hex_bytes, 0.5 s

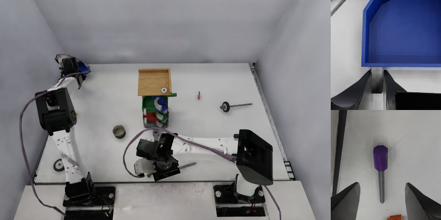R 34 790 211, -4 100 -2, -30 1 95, 45. L -476 796 701, -45 54 71, 77 -16 62, 10. Camera 852, 1 85 53, 100 -1 0

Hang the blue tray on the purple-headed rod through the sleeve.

8008008008008008008367B47F882E7F57E781CFFF
